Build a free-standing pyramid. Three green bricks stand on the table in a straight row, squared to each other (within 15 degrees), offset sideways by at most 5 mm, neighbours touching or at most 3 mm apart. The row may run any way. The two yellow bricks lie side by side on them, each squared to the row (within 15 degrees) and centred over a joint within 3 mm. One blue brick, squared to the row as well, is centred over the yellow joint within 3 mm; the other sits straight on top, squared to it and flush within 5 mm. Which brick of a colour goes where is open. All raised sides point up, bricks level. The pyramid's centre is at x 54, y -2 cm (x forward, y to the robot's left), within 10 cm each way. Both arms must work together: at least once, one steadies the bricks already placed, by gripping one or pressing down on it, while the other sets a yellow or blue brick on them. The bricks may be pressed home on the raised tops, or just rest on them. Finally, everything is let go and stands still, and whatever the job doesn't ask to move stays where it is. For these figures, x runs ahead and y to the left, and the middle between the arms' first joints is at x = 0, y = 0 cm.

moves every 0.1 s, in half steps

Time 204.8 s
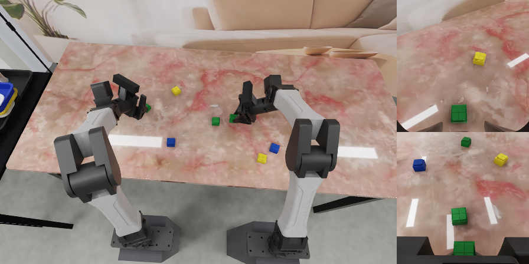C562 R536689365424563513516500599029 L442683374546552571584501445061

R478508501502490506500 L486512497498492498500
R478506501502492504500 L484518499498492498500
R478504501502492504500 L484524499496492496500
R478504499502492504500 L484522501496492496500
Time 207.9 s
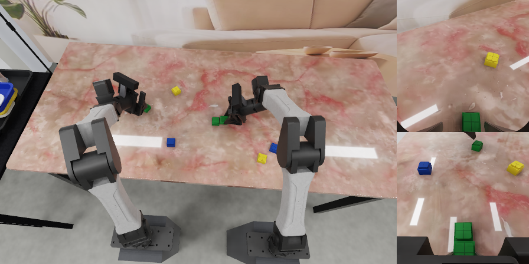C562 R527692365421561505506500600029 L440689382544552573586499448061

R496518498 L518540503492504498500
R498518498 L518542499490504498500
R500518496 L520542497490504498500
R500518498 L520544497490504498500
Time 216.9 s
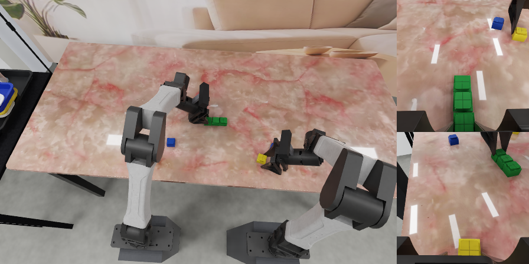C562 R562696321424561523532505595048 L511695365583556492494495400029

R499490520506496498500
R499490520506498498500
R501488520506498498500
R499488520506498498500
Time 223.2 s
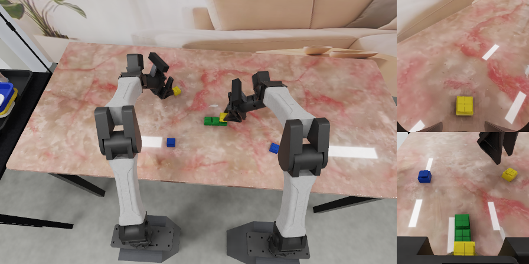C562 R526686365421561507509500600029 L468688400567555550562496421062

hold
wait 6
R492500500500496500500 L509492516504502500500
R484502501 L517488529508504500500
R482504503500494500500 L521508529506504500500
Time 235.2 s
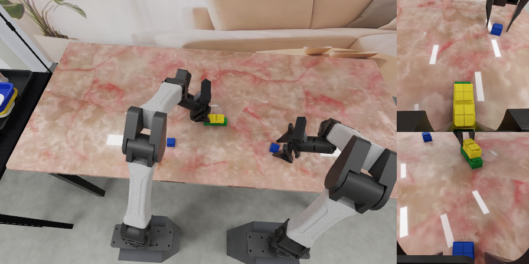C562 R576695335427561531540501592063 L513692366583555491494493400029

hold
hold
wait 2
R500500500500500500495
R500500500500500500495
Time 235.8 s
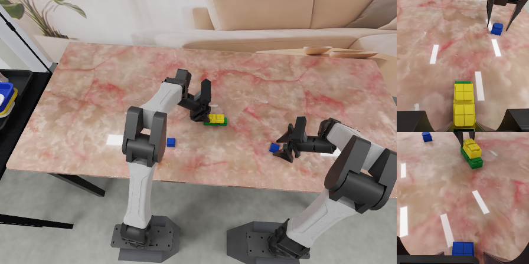C562 R576695335427562531540501592057 L513692366583555491494494400029

R500500500500500500490
R500500500500500500490
R500500500500500500490
R500500500500500500490
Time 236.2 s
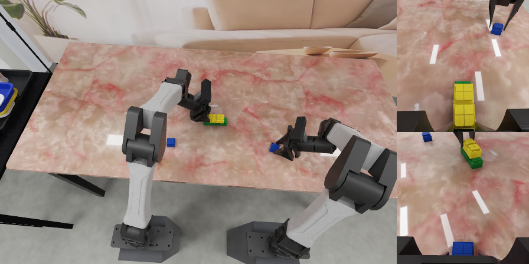C562 R576695335427562531540501592043 L513692366583555491494494400029

R500500500500500500495
R500500500500500500490
R500500500500500500490
R500500500500500500490
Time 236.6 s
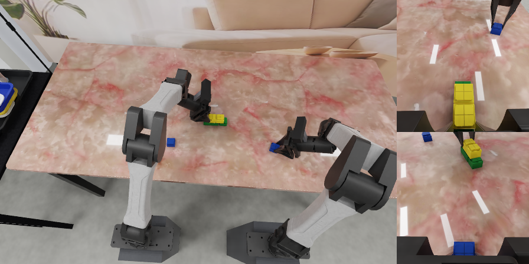C562 R576695335427562531540501592029 L513692366583555491494494400029

R500500500500500500490
R500500500500500500495
R500500500500500500490
R500500500500500500495
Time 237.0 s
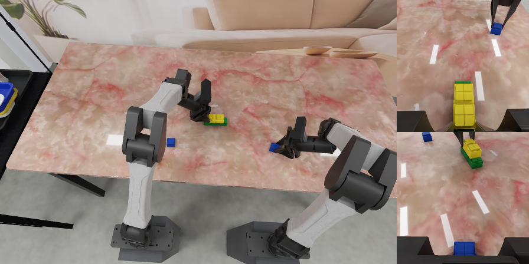C562 R576695335427562531540501592028 L513692366583556491494494400029

R500500500500500500495
R500470500508502496495
R500440500516502493505
R500432500518502491500
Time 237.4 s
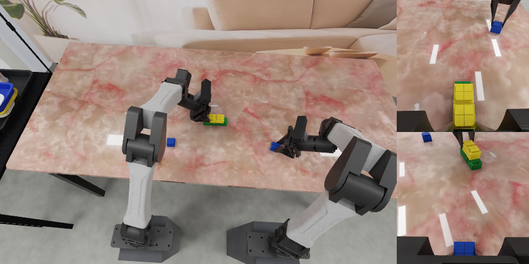C562 R577692336429562533540498592029 L513692366583556491494494400029

R477428513516498493500
R453438522508492496500
R443450525504492500500
R444452537504492500500
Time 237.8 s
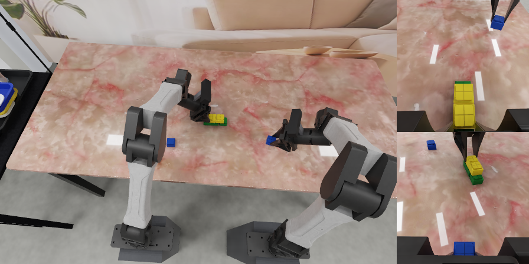C562 R569685339428562530534494594029 L513692366583556491494494400029

R442456541502492500500
R442458545502490500500
R438470545498490502500
R438484543494492502500
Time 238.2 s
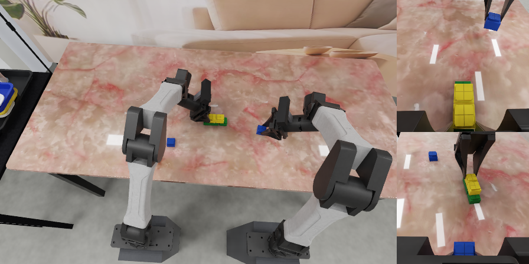C562 R559679347426562526526490596029 L513692366583556491494494400029

R440494537490494504500
R438492537490494504500
R438488543492496504500
R440486541494496502500
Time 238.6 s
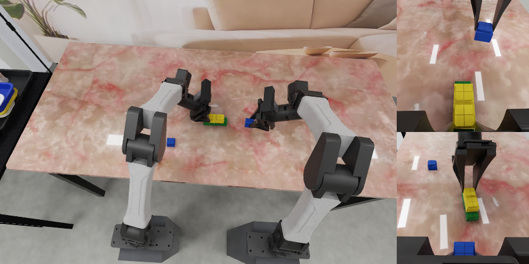C562 R549678353424562520520493598029 L513692366583556491494494400029

R436490537492496502500
R434494539492496502500
R438496537492496502500
R439504529490498502500
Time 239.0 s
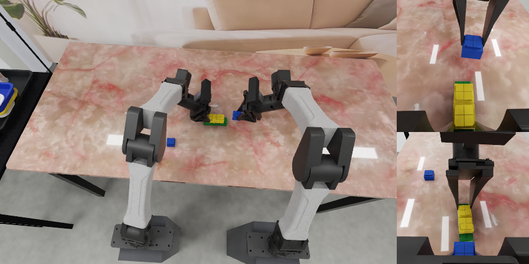C562 R536676361422561515514494599029 L513692366583556491494494400029

R445508521488498503500
R453512516488498503500
R461512514490500502500
R472508509492502502500
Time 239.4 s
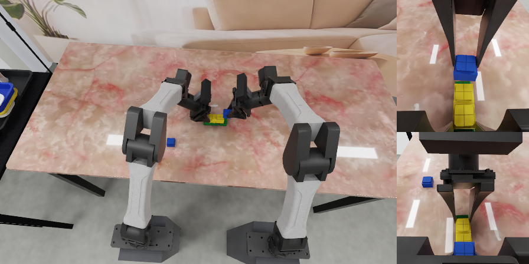C562 R528678364422561510511498599029 L513692366583556491494494400029

R478508505494500500500
R482506507
R482508505498498500500
R484510503
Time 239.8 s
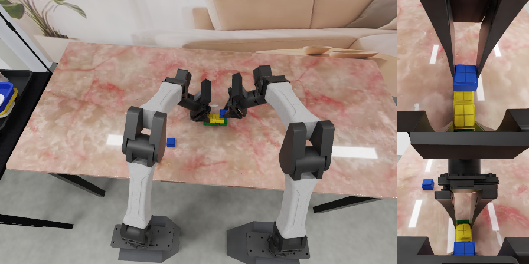C562 R524679364421561508509499600029 L513692366583556491494494400029

R484512505498498500500
R486510505
R486510505498500500500
R492506504
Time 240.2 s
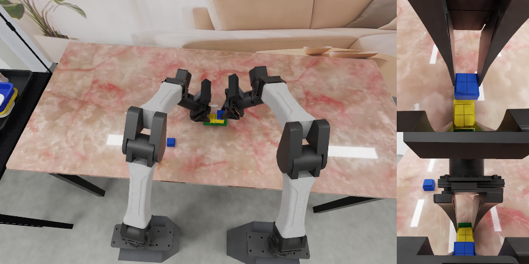C562 R522680364421562505507501600029 L513692366583556491494494400029

R496504506
R500502506
R500502506
R500502506
R500502506
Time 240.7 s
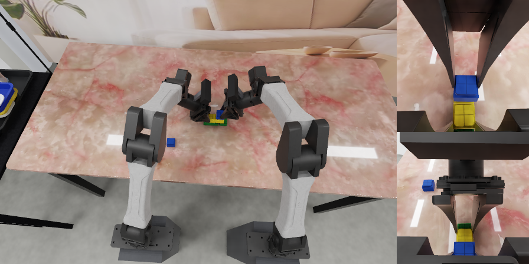C562 R522680364421562506508500600029 L513692366583556491494494400029

hold
hold
hold
hold
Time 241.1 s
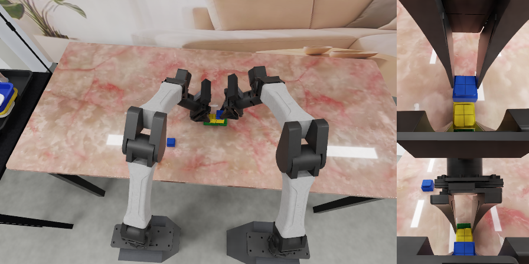C562 R522681364421561506508501600029 L513692366583556491494494400029

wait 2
R518482501504502502500
R536466500508506502500
R562470501510506500500 L500492502
R586474500512506499500 L500486502502500500500
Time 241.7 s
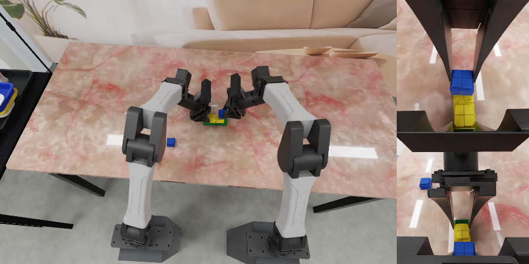C562 R526681365422562508511501599029 L512692366582556491494493400029

R580476496512504499500 L500484504
R564498495510498500500 L502484504
R543514488506492500500 L502484504
R529524487504490500500 L504484504
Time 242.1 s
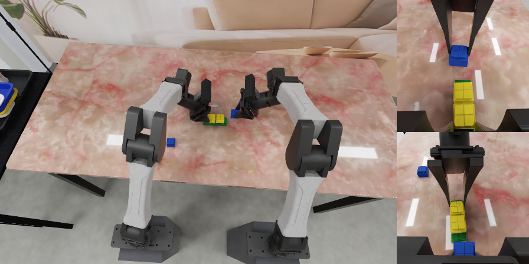C562 R537682366423563511513498599029 L512692366582557491494493400029

R516536491502490500500 L504484504
R506542494500490502500 L504484502504500496500
R504540494498492502500 L506484502504500494500
R504530494498492502500 L506486502504500494500
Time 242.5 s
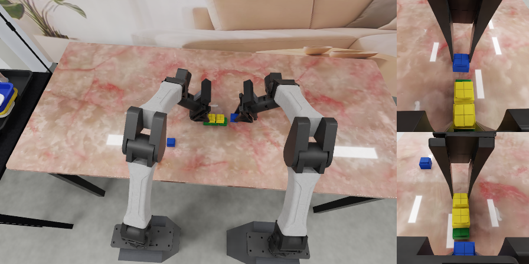C562 R537688365423563507509499600029 L512692366582557492494493400029

R502518494498494502500 L504486500
R500512498 L502488496
R498510498500496504500 L500490494
R496510498 L500492494498500496500
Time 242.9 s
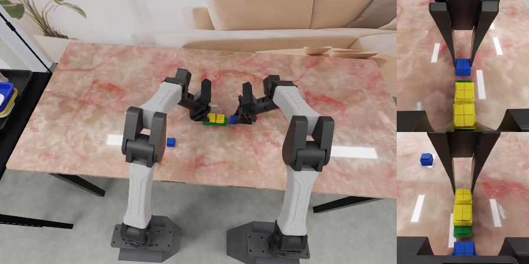C562 R537692365423563505507501600029 L512692366582557492494495400029

R494514498498496504500 L498494496
R494510498 L498496496
R498502498 L500496496
R498496498 L500496496
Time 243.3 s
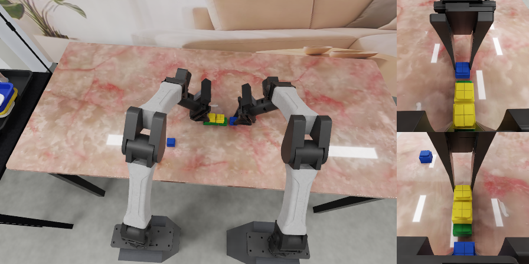C562 R537694365423563504507502600029 L512692366582557492494495400029

R498494498 L498496496
R498494498 L498496496
R498496496 L498498498
R498496496 L498498498
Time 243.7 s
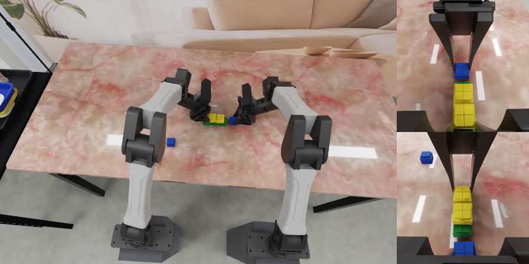C562 R537693365422563504506502600029 L512691366583556492494494400029

hold
hold
hold
hold
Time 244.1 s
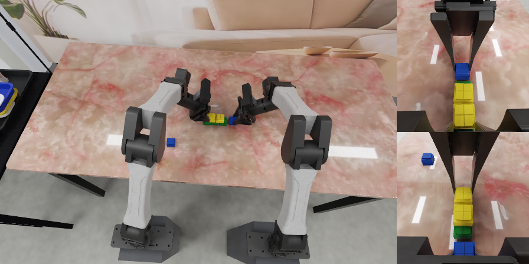C562 R536693365421562503505501600029 L512691366583555492494494400029

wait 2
R496500498 L500502500
R492500498500498498500 L498504502
R492500498 L498506502
R488500499 L498508502
R486500499500496498500 L500508502498500500500
R486500499 L500510502
R488500501 L500510502
R490502502 L500508504
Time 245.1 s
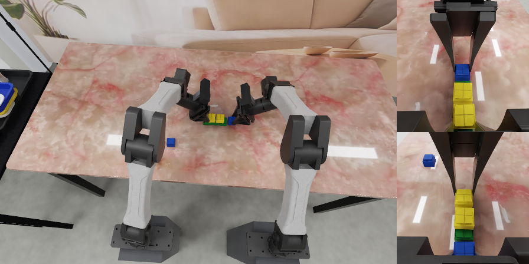C562 R535693364421562502504501600029 L512691366583555492494494400029

R490502500 L502508504
R490502500 L502508504
R490502500 L502508504
R492502502 L502508504
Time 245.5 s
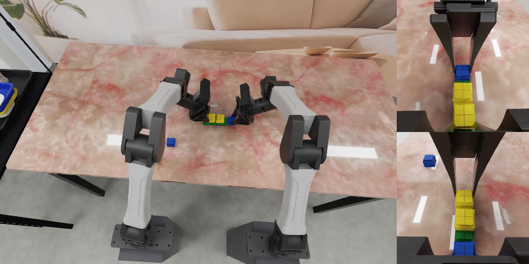C562 R535693364421562502503501600029 L512691365583555492494493400029

R494502502 L500508504
R494504502 L500508504
R494502502 L502508504
R494502502 L500508504
R498502502 L500506504
R500502502 L500504502
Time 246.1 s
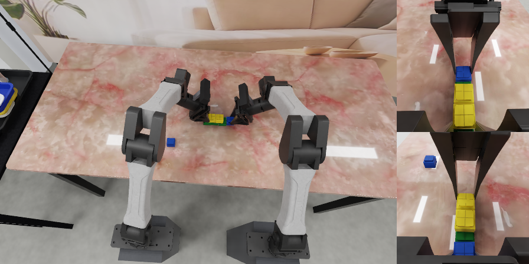C562 R534692364421562501503501600029 L512692366583555491494493400029

R502502502
hold
hold
hold
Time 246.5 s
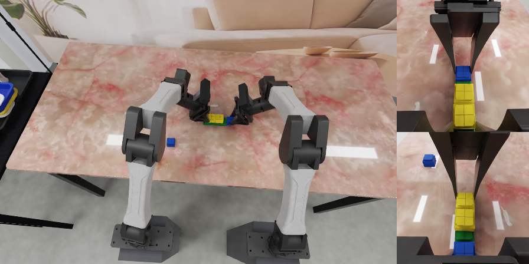C562 R534693364422562502503501600029 L512692366583555491494493400029

hold
R514496505502502502500
R528494509504506502500
R526494509
R520494505
R516464501506504502500
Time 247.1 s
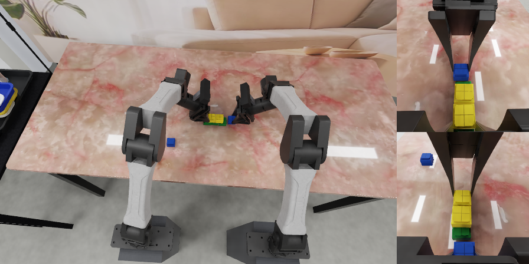C562 R535693365422562503505500600029 L512692366583555491494493400029

R510432500512504501500
R496402496512510501500
R482374491510514502500
R465394488504512502500
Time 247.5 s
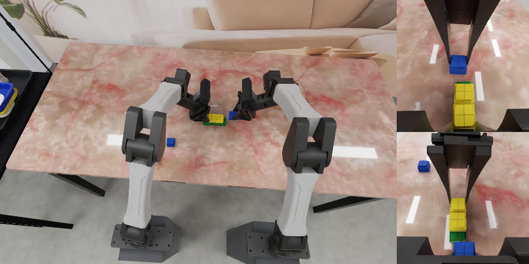C562 R535683367422562510509496599029 L512692366583555491494493400029

R451434482496506502500
R449478478490502500500
R459494480488502501500
R475494487492504500500
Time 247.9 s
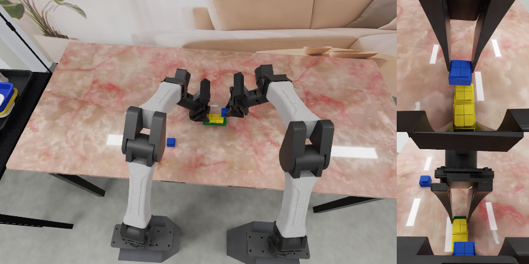C562 R526679366422562509509498600029 L512692366583555491494493400029

R485498489492502500500
R488500491
R486502491496498500500
R484506493
